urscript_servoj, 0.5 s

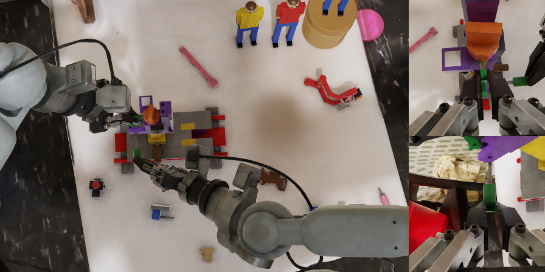R joints -43 52 -50 103 103 24 16, 382 86 140, 63 62 -47, -7 -56 -82, 12. L joints 7 -48 41 -84 -13 18 68, 451 74 192, -10 -48 -87, -98 20 1, 6. Camera 107 33 1359, 23 -6 -97, -25 -97 0
servoj([-0.7433, 0.9120, -0.8775, 1.8054, 1.7968, 0.4206, 0.2751]) # right
rq_move(224) # right
servoj([0.1218, -0.8331, 0.7230, -1.4614, -0.2198, 0.3055, 1.1788]) # left
rq_move(241) # left

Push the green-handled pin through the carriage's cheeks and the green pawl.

servoj([-0.7409, 0.9195, -0.8768, 1.7961, 1.7973, 0.4198, 0.2751]) # right
rq_move(255) # right
servoj([0.1225, -0.8238, 0.7310, -1.4976, -0.2111, 0.3369, 1.1482]) # left
rq_move(255) # left
